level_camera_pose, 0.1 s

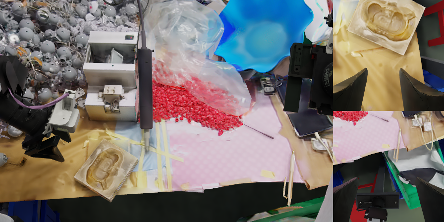R 247 505 302, 9 88 46, 99 -1 -17, 87. L -227 730 336, 67 73 -16, -14 -8 -99, 47. Camera 813, 0 86 51, 100 0 0
R562626326509588546599499483087 L443683334567573484486492401047

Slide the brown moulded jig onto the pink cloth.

L446686335571568484481497402047
